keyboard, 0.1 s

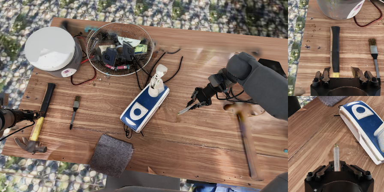R 199 860 290, -51 82 -27, -47 0 88, 12. L -471 836 267, 4 91 42, 100 0 -10, 52. Camera 927, 0 93 38, 100 0 0

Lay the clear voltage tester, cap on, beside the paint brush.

R> a9 r5 s7 e3 x12
